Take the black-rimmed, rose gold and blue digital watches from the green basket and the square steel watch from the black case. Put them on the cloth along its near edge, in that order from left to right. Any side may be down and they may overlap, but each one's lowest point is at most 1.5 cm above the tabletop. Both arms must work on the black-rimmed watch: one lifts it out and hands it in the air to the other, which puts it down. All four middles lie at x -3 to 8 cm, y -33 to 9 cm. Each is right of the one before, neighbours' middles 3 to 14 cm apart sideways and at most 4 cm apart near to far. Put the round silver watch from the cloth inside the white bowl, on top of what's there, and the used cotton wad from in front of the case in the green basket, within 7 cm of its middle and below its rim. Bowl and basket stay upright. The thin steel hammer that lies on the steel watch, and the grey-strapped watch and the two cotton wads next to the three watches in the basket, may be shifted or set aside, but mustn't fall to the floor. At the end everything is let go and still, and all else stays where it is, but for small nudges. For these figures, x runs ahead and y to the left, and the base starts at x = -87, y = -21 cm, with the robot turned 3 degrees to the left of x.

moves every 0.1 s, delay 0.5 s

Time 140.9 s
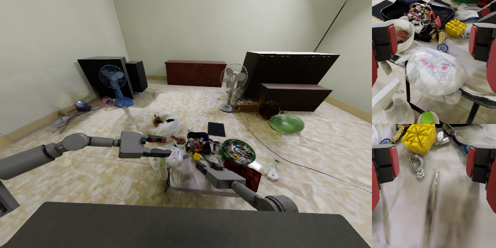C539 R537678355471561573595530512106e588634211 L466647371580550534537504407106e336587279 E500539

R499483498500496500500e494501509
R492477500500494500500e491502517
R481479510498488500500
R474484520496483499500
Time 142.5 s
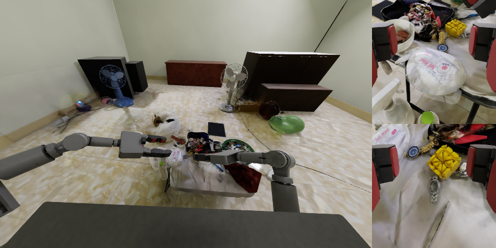C539 R530665366449568552585531543106e592633255 L466647371580550534537504407106e336587279 E500539

R506512493504515502500
R506514492504517502500
R505514492504516501500
R504515495502511501500
R503516496501506501500
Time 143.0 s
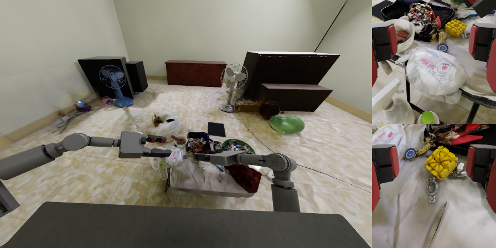C539 R531665366452567557587530538106e590634249 L466647371580550534537504407106e336587279 E500539

R502517497501504500500
R503518498500503500500
R508512498
R513503498
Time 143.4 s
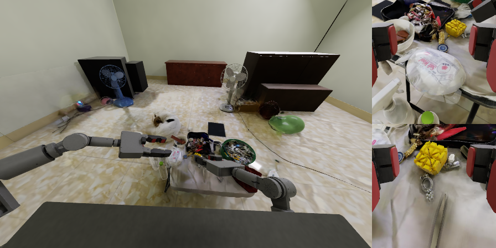C539 R533671363465563570593530520106e584635227 L466647371580550534537504407106e336587279 E500539

R515500498
R516500498
R516500497
R516500497e504499495
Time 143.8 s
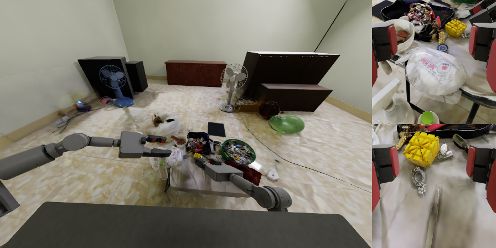C539 R534677362469562572594531515106e583634219 L466647371580550534537504407106e336587279 E500539

R508491497500498500500e500500502
R500481497500496500500
R493478501499492499500
R488479504499490499500
